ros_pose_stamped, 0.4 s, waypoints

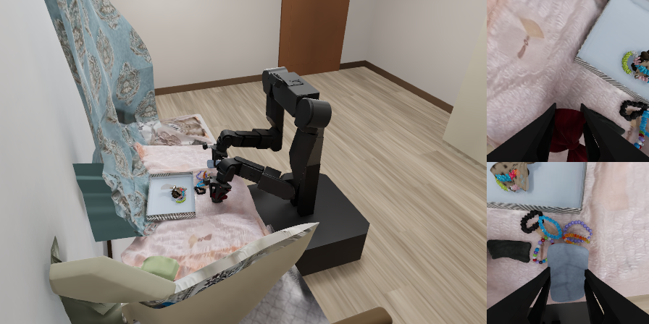R 465 -165 99, 40 -4 -92, -11 -99 0, 46. L 540 98 89, 44 11 -89, 33 -94 5, 37. Base. Camera 848 1422 1220, -27 -78 -56, -95 33 0
right_pose: {position: {x: 0.4650, y: -0.1651, z: 0.0989}, orientation: {x: 0.977, y: -0.053, z: 0.205, w: 0.010}}
right_gripper: {position: 0.0457}
left_pose: {position: {x: 0.5403, y: 0.0982, z: 0.0886}, orientation: {x: -0.957, y: -0.169, z: -0.234, w: 0.017}}
left_gripper: {position: 0.0375}
base: {forward: 0.0000, left: 0.0000, turn_left: 0.000}

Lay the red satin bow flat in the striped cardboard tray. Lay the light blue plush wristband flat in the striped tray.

right_pose: {position: {x: 0.6123, y: -0.1733, z: 0.1069}, orientation: {x: 0.972, y: -0.098, z: 0.214, w: 0.022}}
right_gripper: {position: 0.0406}
left_pose: {position: {x: 0.6590, y: 0.0523, z: 0.0994}, orientation: {x: -0.964, y: 0.049, z: -0.261, w: -0.032}}
left_gripper: {position: 0.0325}
